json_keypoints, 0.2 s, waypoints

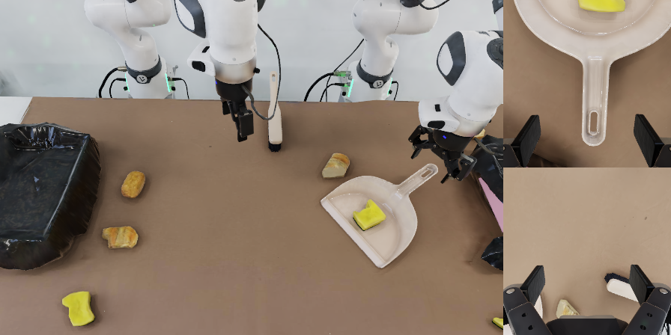R 476 -71 230, -1 0 -100, -92 -40 1, 88. L 523 403 138, -1 0 -100, -81 -59 1, 87. Camera 1075 -42 880, -60 1 -80, 0 100 2
{"right": {"points": [476.8, -70.3, 349.7, 525.4, -49.2, 229.4, 426.8, -92.3, 230.1]}, "left": {"points": [524.0, 403.1, 258.1, 479.5, 371.0, 138.7, 566.0, 434.0, 137.5]}}

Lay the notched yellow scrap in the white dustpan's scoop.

{"right": {"points": [476.5, -70.6, 349.9, 525.5, -49.9, 229.6, 426.6, -92.4, 230.2]}, "left": {"points": [511.5, 409.1, 278.9, 466.9, 377.9, 159.2, 554.2, 440.8, 158.6]}}
